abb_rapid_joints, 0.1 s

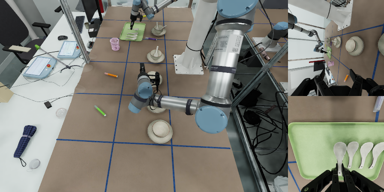R joints 57 -80 83 -55 114 233, 595 -545 49, 25 -3 -97, 11 99 0, 16. L joints -59 -96 -85 -208 -138 62, 425 376 271, 10 -89 -45, -6 44 -89, 87. Camera 385 1103 1016, 2 -57 -82, -100 -4 0
T_ROB_R: MoveAbsJ [56.6,-80.1,83.4,-54.7,114.1,233.3], vmax, fine, tool0;
T_ROB_R: g_MoveTo 15.8;
T_ROB_L: MoveAbsJ [-59.2,-96.3,-85.4,-208.4,-137.8,61.9], vmax, fine, tool0;
T_ROB_L: g_MoveTo 87.0;

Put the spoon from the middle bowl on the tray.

T_ROB_R: MoveAbsJ [56.6,-80.0,83.1,-54.6,114.1,233.4], vmax, fine, tool0;
T_ROB_R: g_MoveTo 0.0;
T_ROB_L: MoveAbsJ [-59.2,-96.3,-85.3,-208.5,-137.9,61.9], vmax, fine, tool0;
T_ROB_L: g_MoveTo 87.6;
